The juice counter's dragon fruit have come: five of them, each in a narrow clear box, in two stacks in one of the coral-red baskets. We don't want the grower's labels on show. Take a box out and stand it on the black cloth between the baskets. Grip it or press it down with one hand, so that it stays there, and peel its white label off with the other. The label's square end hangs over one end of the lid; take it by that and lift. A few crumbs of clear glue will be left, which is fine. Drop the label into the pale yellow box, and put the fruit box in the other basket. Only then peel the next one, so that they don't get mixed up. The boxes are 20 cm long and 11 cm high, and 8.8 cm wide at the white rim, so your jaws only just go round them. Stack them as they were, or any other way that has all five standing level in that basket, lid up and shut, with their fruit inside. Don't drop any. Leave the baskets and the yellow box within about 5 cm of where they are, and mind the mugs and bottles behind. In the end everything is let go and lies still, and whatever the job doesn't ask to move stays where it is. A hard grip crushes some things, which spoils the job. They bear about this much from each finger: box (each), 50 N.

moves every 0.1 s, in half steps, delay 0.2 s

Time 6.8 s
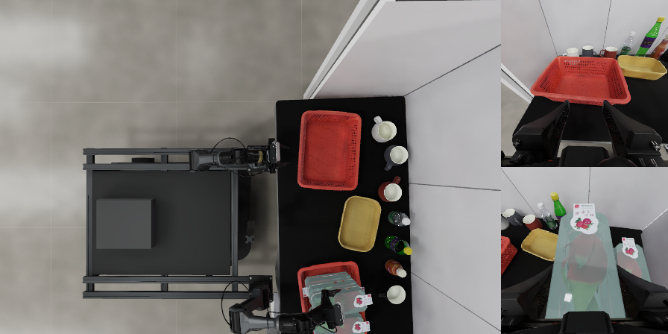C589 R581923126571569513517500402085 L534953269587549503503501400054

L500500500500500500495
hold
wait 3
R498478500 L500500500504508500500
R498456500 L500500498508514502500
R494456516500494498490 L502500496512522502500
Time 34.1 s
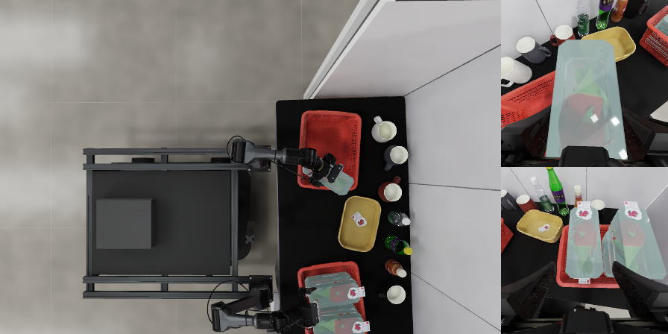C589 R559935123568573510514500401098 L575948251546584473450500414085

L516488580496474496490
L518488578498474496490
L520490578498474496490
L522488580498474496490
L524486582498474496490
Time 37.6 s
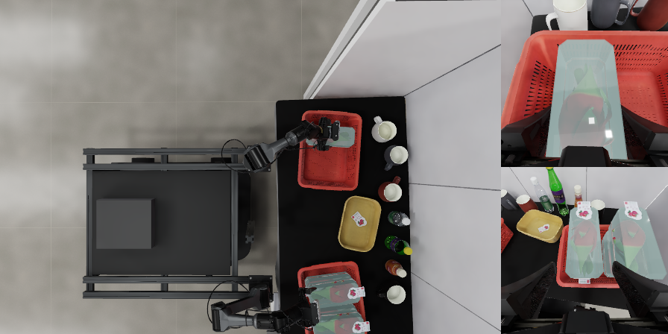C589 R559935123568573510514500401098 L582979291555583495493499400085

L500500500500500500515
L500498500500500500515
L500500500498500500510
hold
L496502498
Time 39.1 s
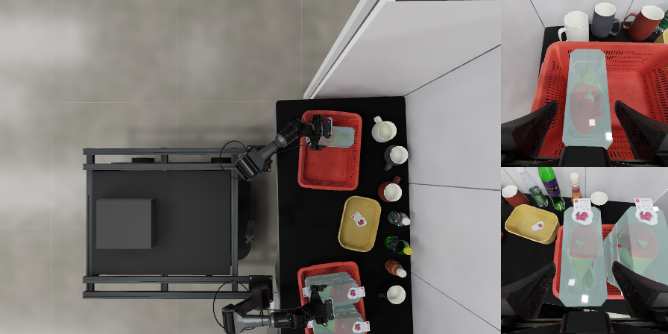C589 R571942124559580508513500401098 L573967292559580495494498400099

R526532504500500502500 L462486496496502494500
R522532504 L466494492496504496500
R518528504 L470498490496504496500
R516524504 L474500488496504494500
R514522504500500504500 L478502488496502494500
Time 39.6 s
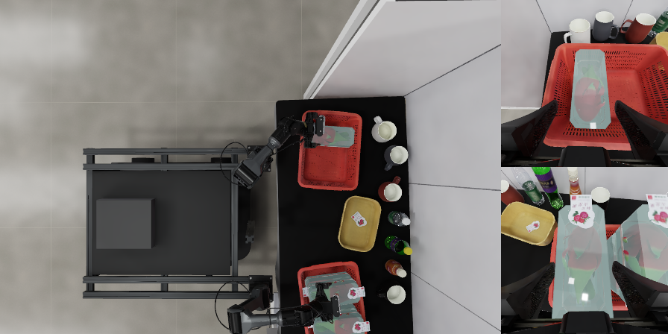C589 R576947124558581508513500401098 L567963294563577496494500400099

R514522504 L480502488496502494500
R514522504 L480500488496502494500
R512522504 L480500488496502494500
R510518504 L486504488496502496500
R506512502 L492506488
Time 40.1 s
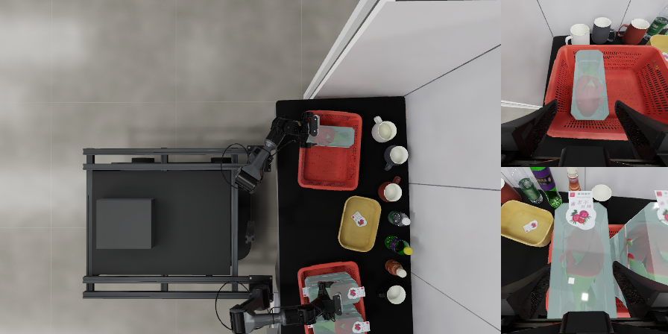C589 R579950124557582508513500401098 L563961294567574496494500400099

R504510502 L496508488
R504508502 L496508490
R504508502 L496508490
R502508502 L496508490
R502506500 L496506490
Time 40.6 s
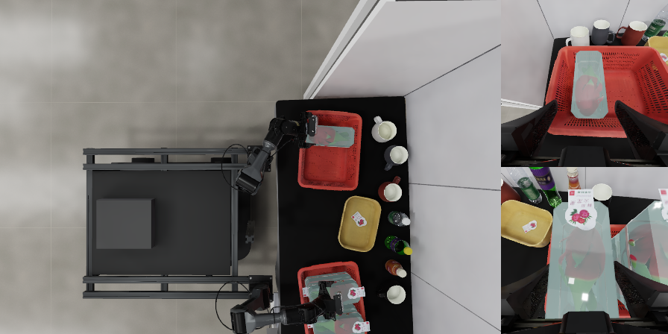C589 R580952125557582508513500401098 L562961294569573496493500400099

L498504494
hold
hold
hold
hold
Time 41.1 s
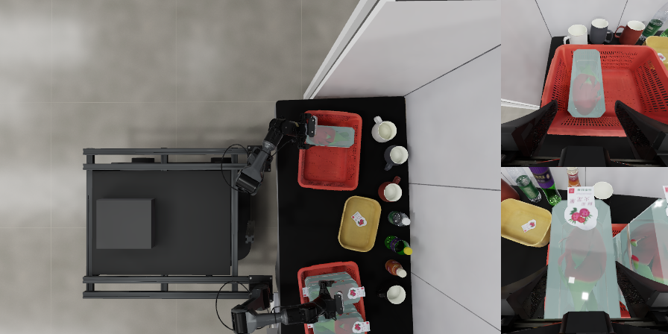C589 R580952125556582508513500401098 L562961293568573494493499400099

R500500500500500502492 L500500500500500500492
R500500500500500502492 L500500500500500500492
R500498500500500502485 L500500500500500500485
R500498500500500500485 L500500500500500500485
R500498500500500500485 L500500500500500500485
R498498500500500500485 L500500500500500500485
R498498500500500500492 L500500500500500500485
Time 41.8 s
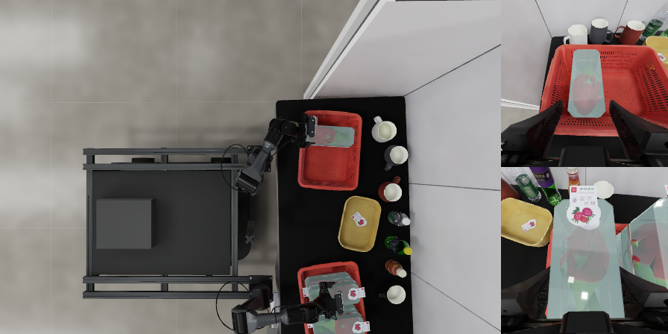C589 R580953125556583508513500401085 L562961293568573494493499400077

R498498500500500500492 L500500500500500500485
R498498500500500500492 L500500500500500500485
L500500500500500500485
L500500500500500500489
L500500500500500500495
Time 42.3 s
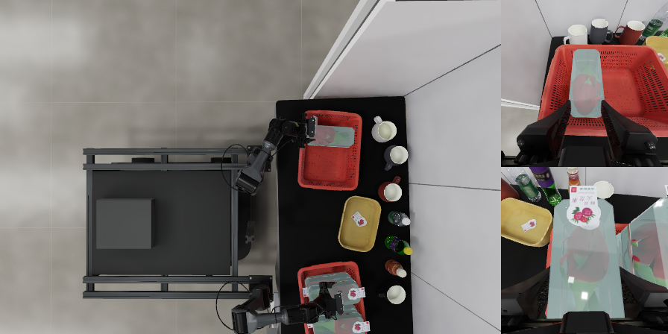C589 R580953125556583508513500401085 L562961293568573494493499400048

hold
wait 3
R500478500 L504490482504510498500
R500458500 L510482462508520498500
R500456512500492498490 L510478440512534498500
R502460524500486494490 L508478428516542500500
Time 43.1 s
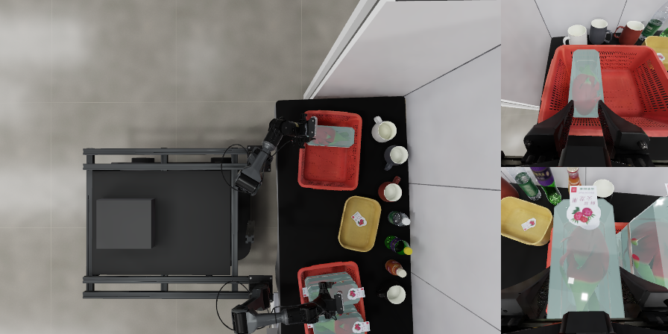C589 R579952125554584508513500401085 L562961292569573493491500400040

R498476536500476494490 L500482426520544504500
R496484546502470494490 L494488428522546506500
R492486558504464494490 L488496434524544508500
R490484566504460494490 L484500438522542510500
R488484572504456492490 L480502446524540510500
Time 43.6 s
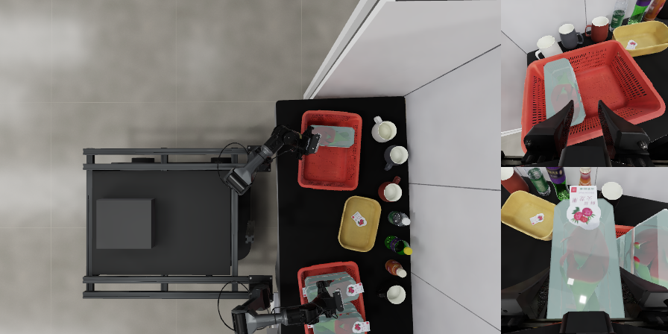C589 R577948129551585512525499403085 L563959276564575481461509408040

R486484574504454492490 L476504452524540510500
R486484576504454492490 L474504458526540510500
R486484576506454494490 L474504462526540508500
R486486576506454494490 L476504468528538506500
R486486576506454494490 L476504474530538504500
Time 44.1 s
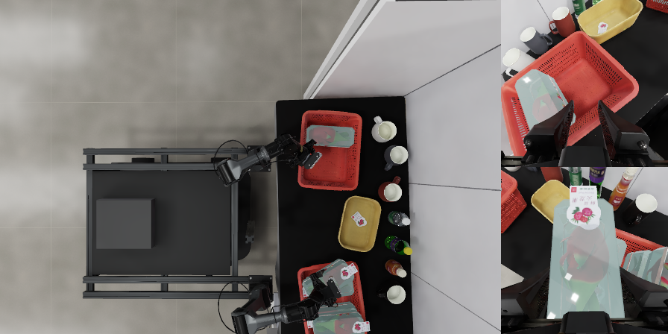C589 R573948142545585527552500415085 L558961263550583474434517427040

R484486576506454494490 L478502478530536502500
R484486576506454494490 L482500482530536500500
R484486578506454496490 L484498486532536496500
R484488578506456496490 L488496488532536494500
R482488578506456496490 L492494490532536492500
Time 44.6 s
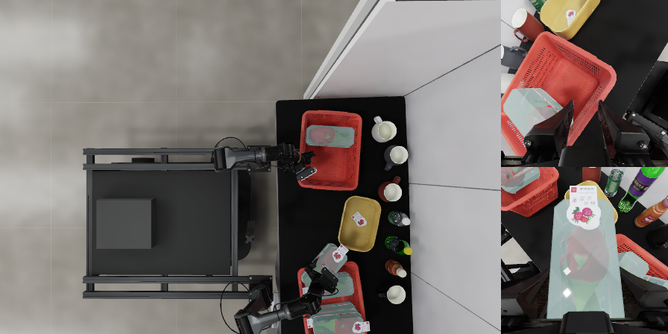C589 R568948155534585541576500435085 L551963256538589477415525454040

R482488576508456496490 L496490490530536488500
R480486576508454496490 L502486490530534484500
R480486576508454496490 L504482488528534482500
R478492578508454496490 L510478486526534480500
R478496578508454498490 L512476482526534476500
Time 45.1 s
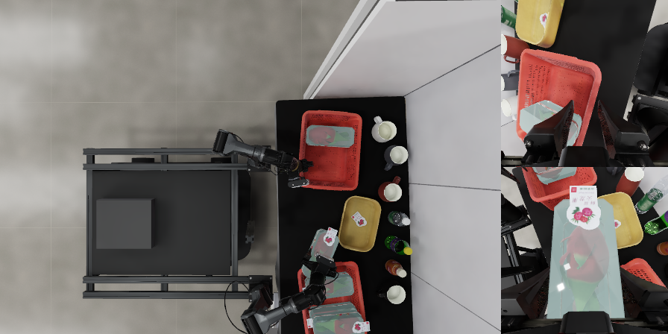C589 R564948170518585550594501465085 L548964253537592487407536490040

R480516570508460498490 L516470478522534472500
R482532564508464498490 L518468474520534470500
R484544556508470498490 L520462468516534468500
R490554552508474498490 L520458460514534466500
R492558548508476498490 L516466450508530462500
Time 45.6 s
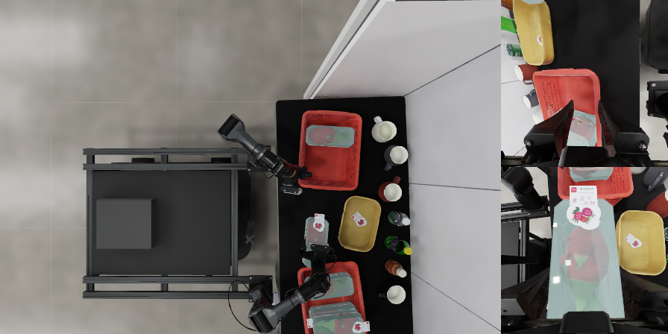C589 R560953181503585553599502490085 L548961248546588489414547518040

R494560546508476496490 L512474442504528460500
R496560540510478496490 L502500440494518462500
R496560534510480496490 L496522442488512464500
R500538526508486498490 L498518458486504474500
R500532522508490498490 L496514458480506478500
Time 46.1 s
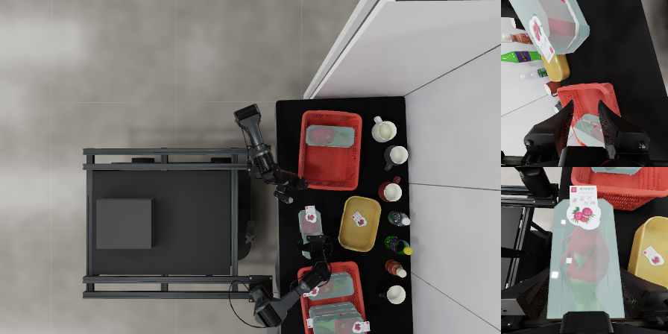C589 R557967187493585553600503509085 L548959238562576482433564538040

R502530518508492498490 L492512456478508480500
R502532516508494498490 L488514454478510482500
R502528514508496498490 L490508458480510484500
R502522512506498498490 L490504460482510488500
R504516512506500498490 L490500464484512490500
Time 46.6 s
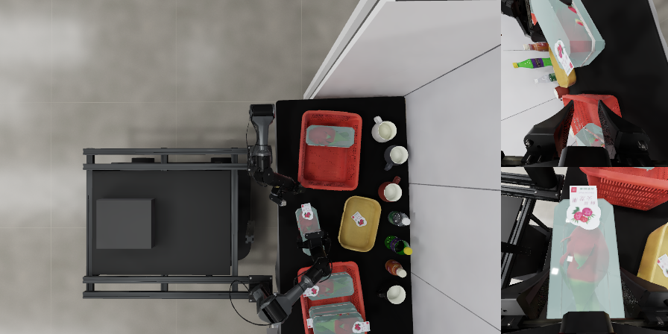C589 R556977189488584553598503518085 L546965232571564472444577532040

R504514512506500498490 L488500466486512492500
R502512512506500498490 L488500468488512492500
R502512510506502498490 L488498470488510494500
R502512510506502500490 L488498470488510494500
R502510510506502500490 L490498472490510494500
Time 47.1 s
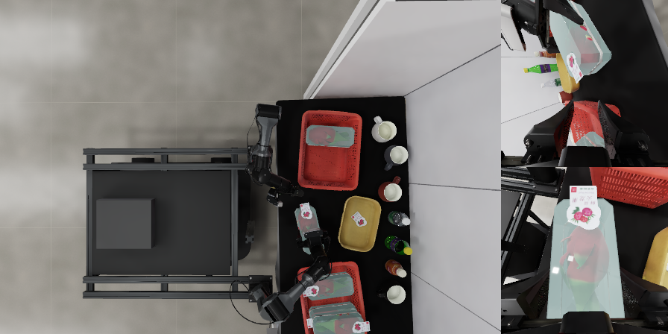C589 R556980189488584553598502520085 L545966228573559464449581529040

R502506510506502500490 L492498478494508494500
R502504508 L494496482496508496500
R502504506 L496496484496506496500
R502504506 L498496484498506498500
R502504506 L498496486498504498500
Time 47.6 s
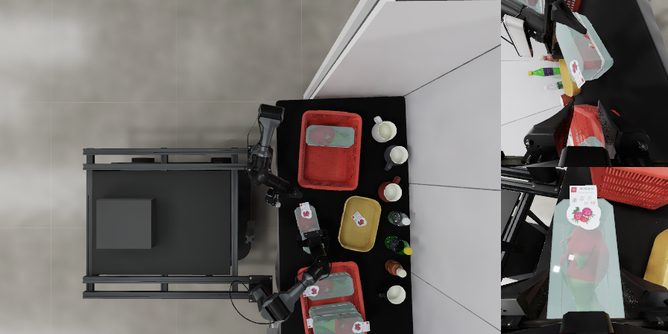C589 R557981190488583554598501520085 L543966226573556461451583527040

R500502504 L498496488
L498496492
L500496496
L500496498
hold
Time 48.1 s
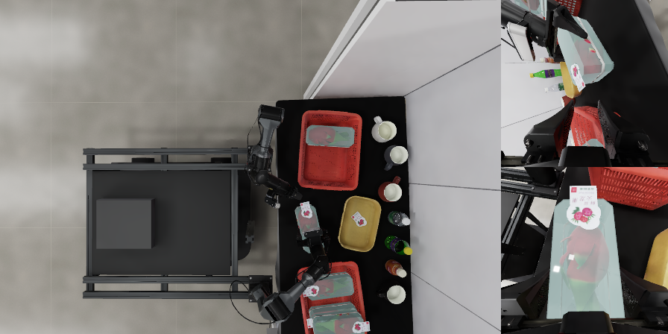C589 R557981190488583555598501519085 L543966225573555459452583528040

hold
hold
hold
hold
hold
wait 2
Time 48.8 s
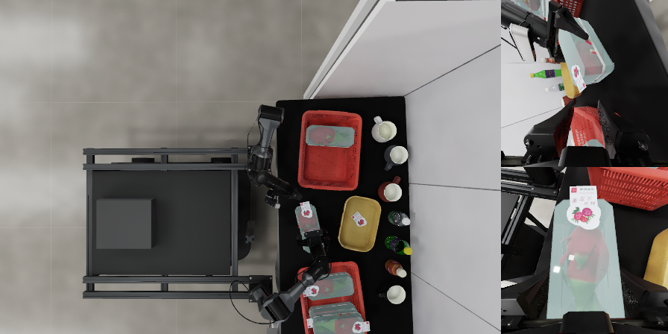C589 R557981190488582555598501519085 L543966224572555459452583527040

L508506488
L518510478500502500500
L524512470
L524512468
L522512470
L518508476
L514506482
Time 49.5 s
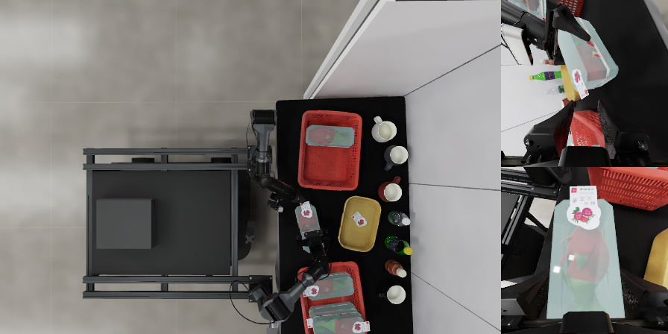C589 R557981190488582556598501519085 L547968220572555458452583528040

L512506484
L512506486
L514506486498500500500
L514506486
L510504488
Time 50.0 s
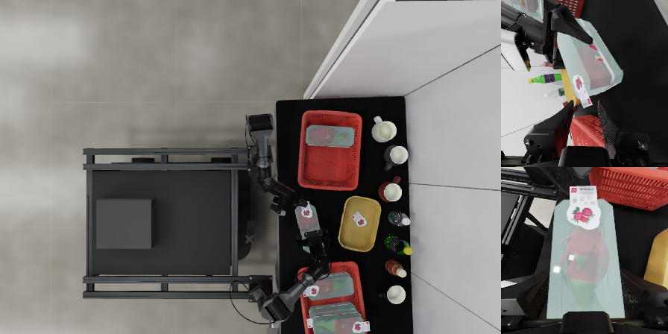C589 R557981190488582556598501519085 L550969216572555458453583529040

L504502494
hold
hold
hold
hold
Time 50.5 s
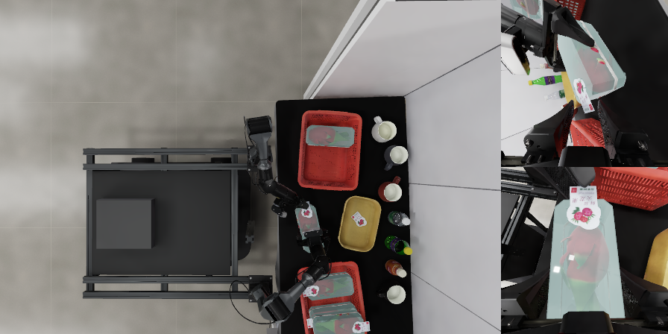C589 R557981190488582556598501519085 L551970214571555456453584529040

L502502502500498500492
L502500502500500500492
L502500502500500500485
L502502500500500500485
L500502500500500500485
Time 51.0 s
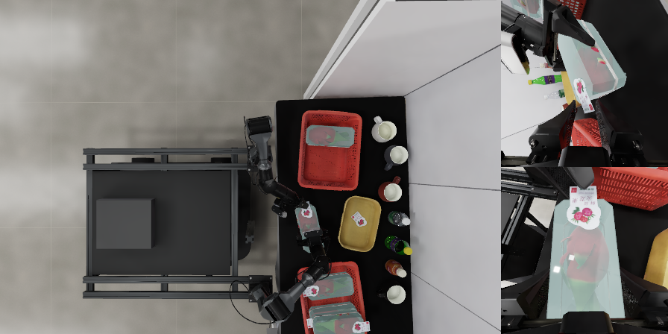C589 R557981190488582556598501519085 L551970214572555457453584528030

L498500500500500500487
L498498500500502500490
L500498498500500500492
L500498498500500500492
L498508502502502500494
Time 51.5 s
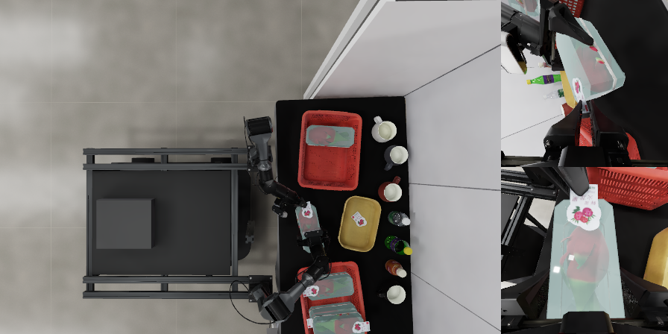C589 R557981190489582556598501518085 L551970214572555457453584528009

L494520506506502502500
L492524506508502504500
L492528508510502506500
L492528508510502506500
L492530508510502506499
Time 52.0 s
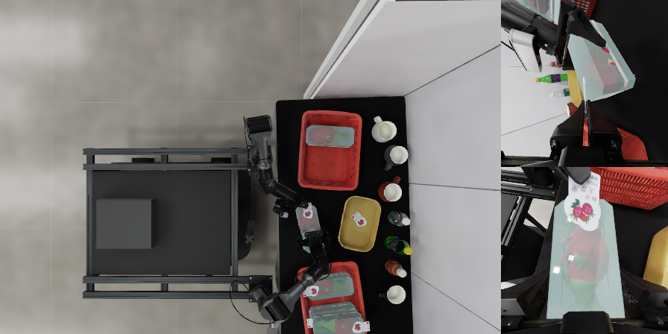C589 R557981190489582556598501518085 L553966213574550455456586524002

L494512508508500508499
L498496508508500508499
L502476504506500508499
L502464502504500508500
L522460500500500506500
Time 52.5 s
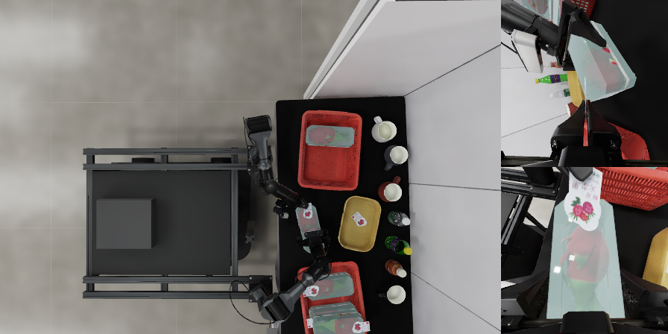C589 R557981190489582556598500519085 L553964213573552456455585527001

L542450496492498504500
L562452496484498500500
L570458496478496500500
L574474508478484506500
L576482518480474512500
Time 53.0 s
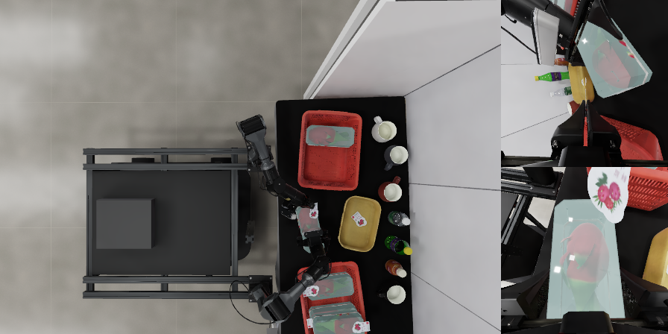C589 R557981190489582556598500519085 L560958214572555457451583524000

L576490522480466516500
L576494524480462518500
L574496518478462520500
L574498514476462522500
L572502506472462522500
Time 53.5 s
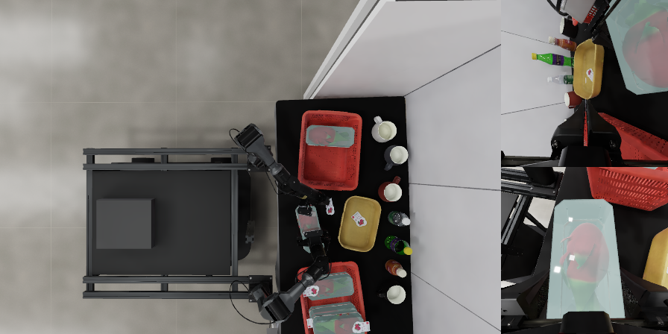C589 R557981190489582556598500519085 L576958218574557466440580504000

L572504500472464522500
L572508492470466524500
L574512486468466524500
L572518476466470524500
L570522470466470522500
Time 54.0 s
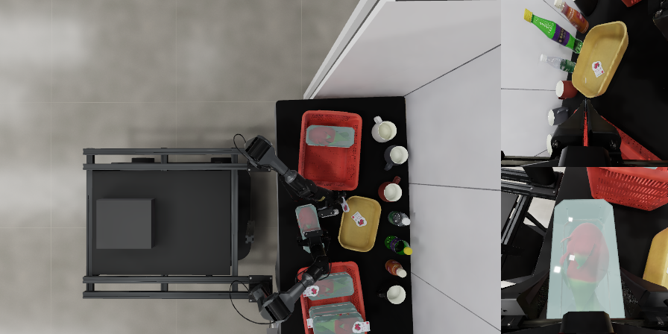C589 R557981190489582556598500519085 L593961219571566476429565472000

L566524464466472522500
L564524458466474522500
L560526454464474522500
L556528452466476520500
L538514466476484512500
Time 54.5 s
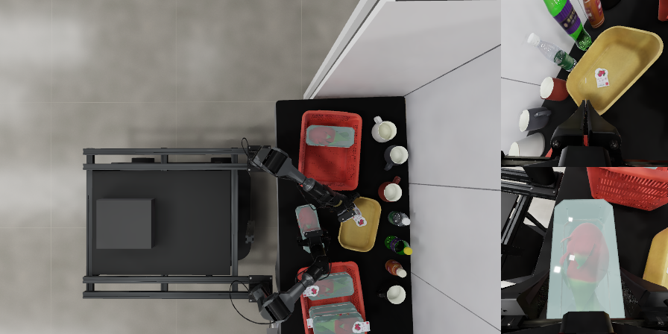C589 R557981190489582556598500519085 L605969213564573475428546449000

L532512468478486510500
L530508470480488508500
L530508468480488508500
L524504474482490506500
L522500478484490506500
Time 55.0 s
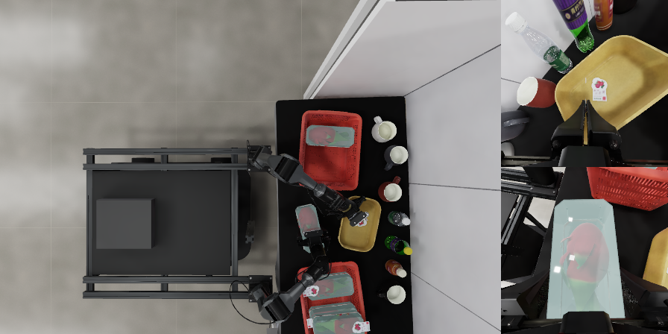C589 R557981190489582556598500519085 L613977205558577472430529435000

L520496480486492504500
L516494482488492502500
L514496486488492502500
L514496486490494502500
L514494484490494502500
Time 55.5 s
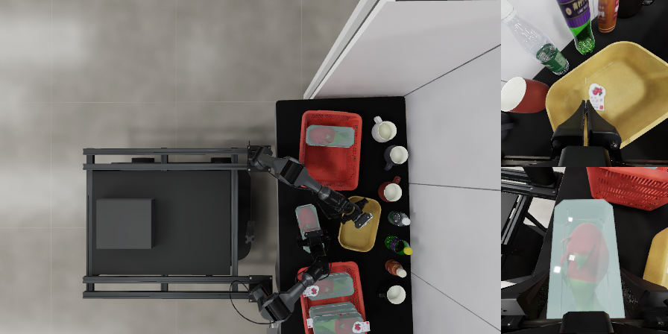C589 R557981190489582556598500519085 L615980202556577470431522431000

L514492484490494502500
L510490488492496500500
L506488492492496500500
L504486496494498500500
L506484496
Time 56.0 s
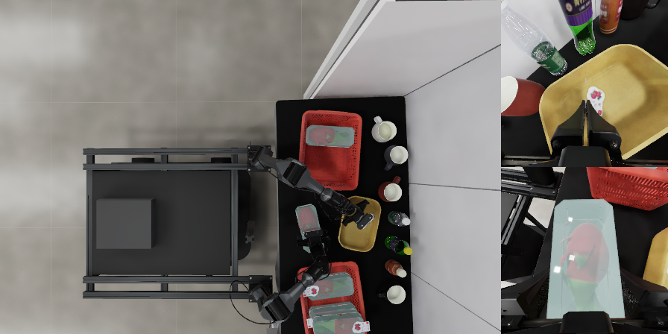C589 R557981190489582556598500519085 L617982200555578468433518428000

L506484496
L506484498
L504488498
L502492500
L500494500
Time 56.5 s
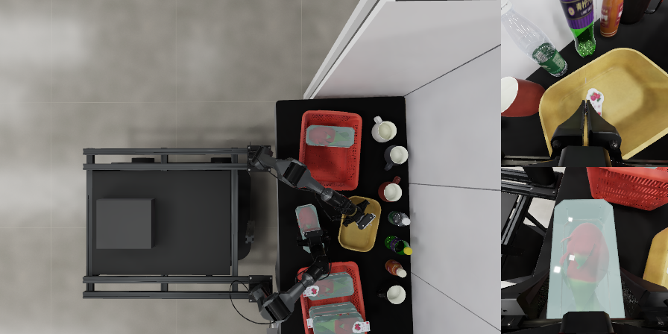C589 R557981190489582556598500519085 L617981200555577467434516427000

hold
hold
hold
R500500500500500500515 L498498500500500498540
R500500500500500500515 L500498500500500498540
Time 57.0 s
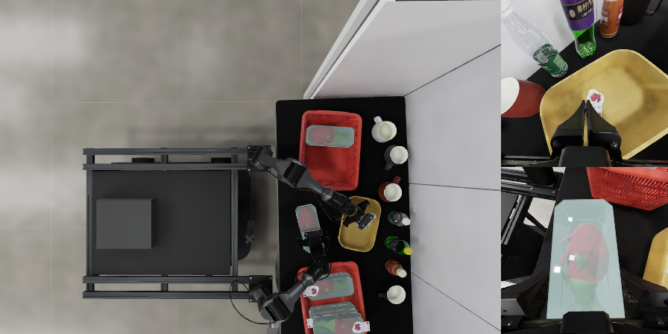C589 R557981190489582556598500519085 L618980200555577467434516427000

R502500500500500500510 L500498500500500498540
R506500500 L500498500500500500540
R506500500 L500498502500500500540
R506500500 L500500500500500500537
R506500500 L500500500500500498521
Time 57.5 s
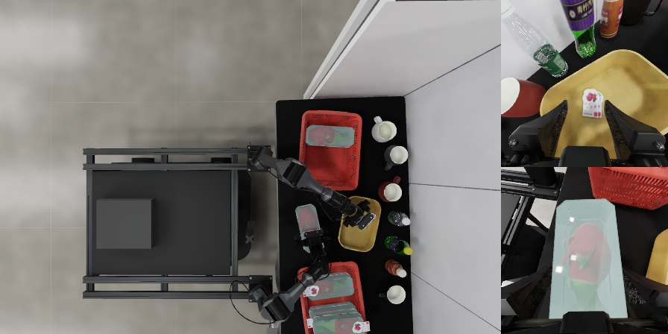C589 R556981190488582555598502519098 L618980200555577467434516427070

R506500500 L500500500500500500507
R506500500
R504500502
R504500502
R506478488504500500500 L502482512498494502500
R506456476508500502500 L506464522494486504500
R508430464510500502500 L506442536492480504500
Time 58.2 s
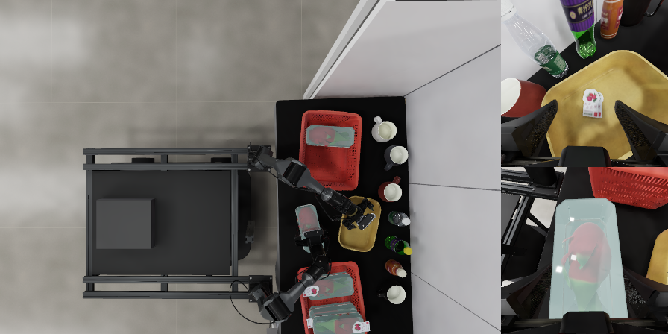C589 R556982190488582555598502519098 L618980200555577467434516427099

R506412458512498502500 L506430546492478504500
R508408456512508500500 L502418548490482500500
R512412454510516500500 L498412548488486496500
R516422450508528500500 L474442534492504496500
R520430444506534500500 L448474520496520500500
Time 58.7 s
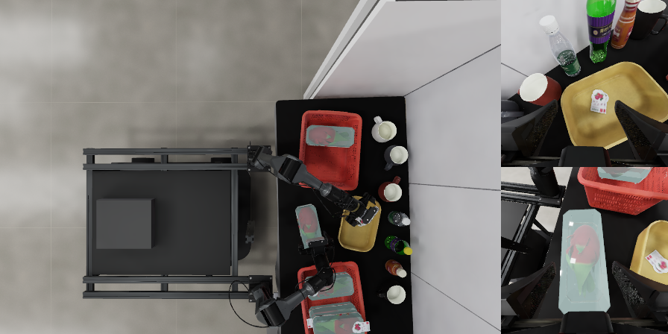C589 R560969183489579560599501516098 L619967207559575470443512419099

R520438438506538500500 L428504506500532502500
R520442434506540500500 L420516498502534502500
R518444430506542500500 L420510494500532500500
R516450428504544500500 L422504494500530500500
R512456426504546500500 L424502494498528500500
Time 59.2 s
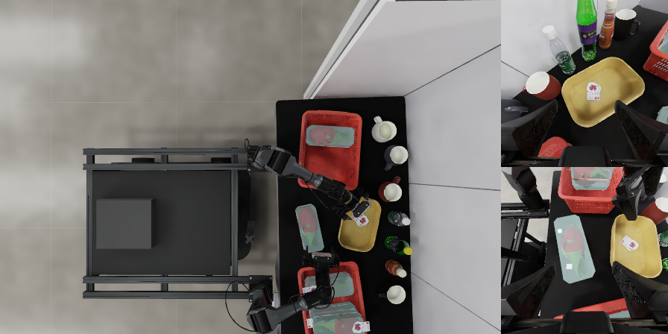C589 R566955171507576565600498491098 L607962211554574459432510428099

R510460424504546502500 L422502494498528500500
R508462422504546502500 L418506492498528502500
R508464420504548502500 L414510492498528504500
R506470420504548502500 L412512492498530506500
R506474418506550502500 L412512490498530508500
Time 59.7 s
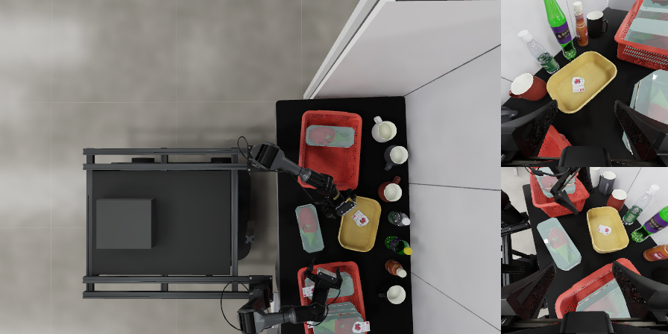C589 R570946156529574561592497460098 L591961210546572449419511442099

R506478418506550502500 L412510490498530508500
R504480418506550502500 L412510490498528510500
R500482418504550502500 L408510490496528510500
R498484418504548502500 L408512488496528512500
R494490444504534502500 L432510490498522510500
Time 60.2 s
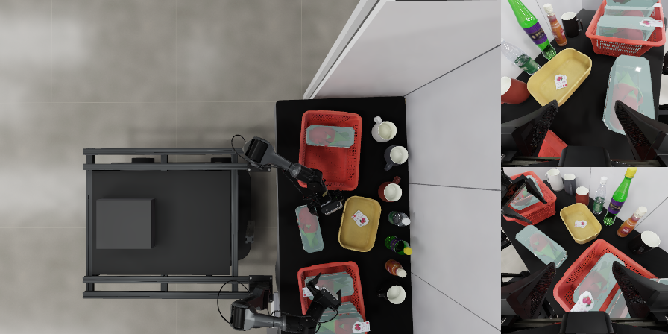C589 R573940139549572549572498431098 L575961210535572440410508457099

R492492452504530502500 L440508490498520510500
R490494456502528502500 L444508492498518510500
R490494456502528502500 L442508492498518510500
R490496464502522500500 L450508492498516508500
R490496470502518500500 L456506494498514508500
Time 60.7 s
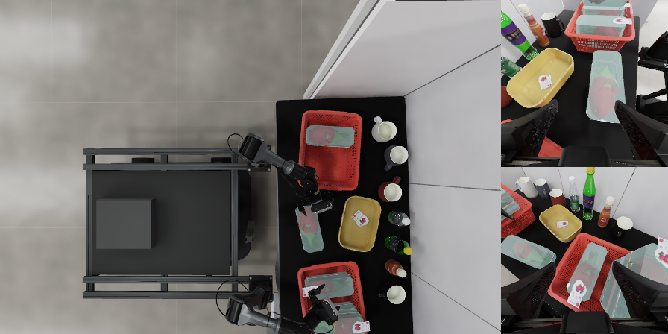C589 R573937126560571537553499415098 L564962209525572436405504468099

R492496474502516500500 L462506494500512508500
R492496478502514500500 L464506494500512508500
R492498480502514500500 L466506494500510508500
R492498482502512500500 L468508496500510508500
R492498482502512500500 L468508496500510508500
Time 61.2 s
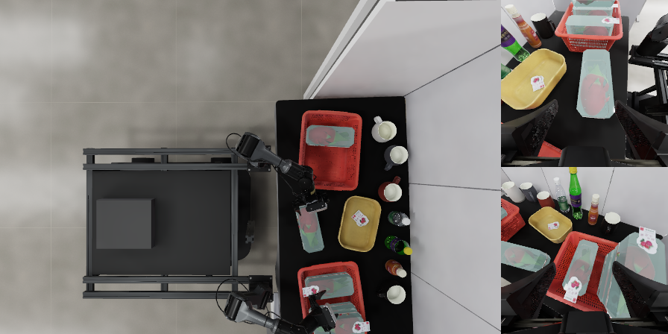C589 R573936120564571530543499410098 L558962209520572434404503474099

R492498482502512500500 L468508496500510508500
R492498490502510502500 L474506494498508508500
R492500496502506502500 L480506494498506506500
R494500498 L484506494498506506500
R494498500 L484504494500506506500
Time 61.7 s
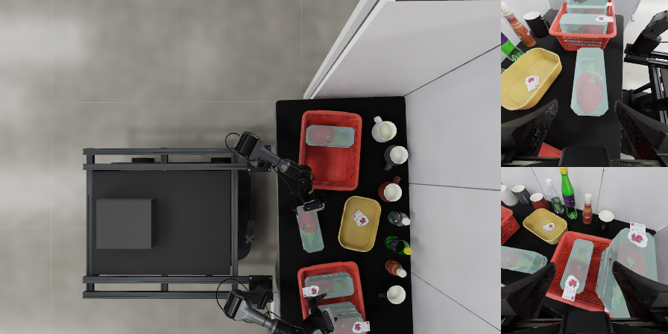C589 R573936117566571526537500407098 L555962209517573434403501477099

R494498500 L486504494500504506500
R494498500 L486504496500504506500
R494498502 L490504496
R496500502 L492504498
L496502498
